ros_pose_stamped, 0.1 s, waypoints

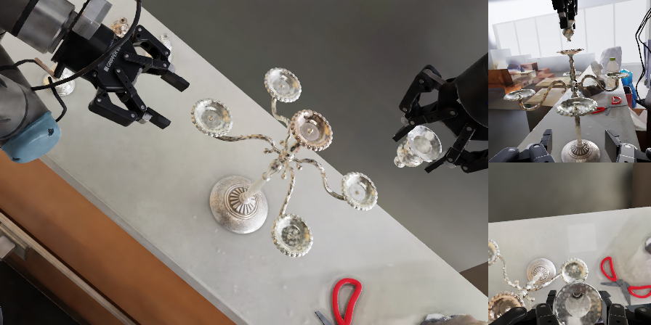R 399 -370 341, 0 0 -100, -53 -85 0, 50. L 450 -79 182, -14 -96 -24, -98 17 -10, 63. Camera 0 -1 847, 50 -25 -83, 15 -92 36
right_pose: {position: {x: 0.3987, y: -0.3701, z: 0.3415}, orientation: {x: 0.961, y: -0.276, z: 0.000, w: 0.001}}
right_gripper: {position: 0.0504}
left_pose: {position: {x: 0.4503, y: -0.0787, z: 0.1816}, orientation: {x: 0.482, y: -0.622, z: 0.429, w: 0.444}}
left_gripper: {position: 0.0625}

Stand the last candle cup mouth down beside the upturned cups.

right_pose: {position: {x: 0.3991, y: -0.3702, z: 0.3410}, orientation: {x: 0.962, y: -0.274, z: 0.001, w: 0.001}}
right_gripper: {position: 0.0102}
left_pose: {position: {x: 0.4444, y: -0.0652, z: 0.1988}, orientation: {x: 0.343, y: -0.685, z: 0.577, w: 0.282}}
left_gripper: {position: 0.0623}
